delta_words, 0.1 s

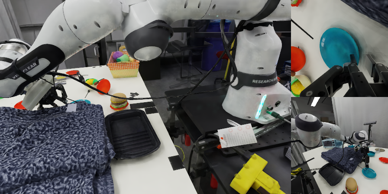R -354 393 685, 43 81 40, -61 59 -54, 23. Camera 416, -2 46 89, 100 5 0

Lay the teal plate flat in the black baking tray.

R right 10 down 3 away 3 tipnear 1 open 1
